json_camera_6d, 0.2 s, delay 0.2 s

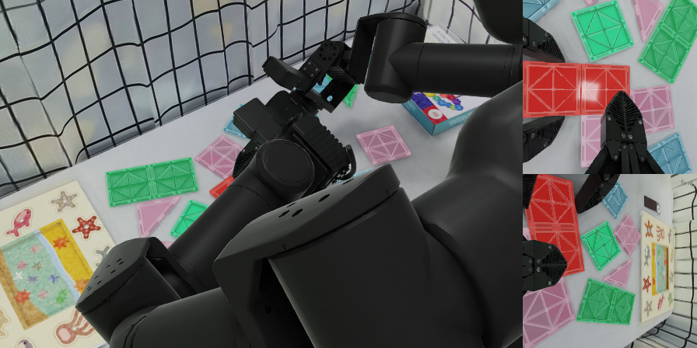R -36 -3 1105, -64 73 21, -56 -64 52, 0. L 13 68 1064, -23 41 88, 72 -53 44, 74. Camera 872, 0 -64 -77
{"right": {"position": [-0.036, -0.003, 1.105], "rotation": [-0.522, -0.216, -0.825, -0.560, -0.643, 0.522], "gripper": 0.000}, "left": {"position": [0.013, 0.068, 1.064], "rotation": [-0.651, -0.740, 0.172, 0.722, -0.533, 0.441], "gripper": 0.074}}

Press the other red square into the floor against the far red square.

{"right": {"position": [-0.033, 0.000, 1.108], "rotation": [-0.533, -0.210, -0.820, -0.562, -0.637, 0.528], "gripper": 0.000}, "left": {"position": [0.015, 0.070, 1.066], "rotation": [-0.648, -0.744, 0.164, 0.722, -0.531, 0.443], "gripper": 0.089}}
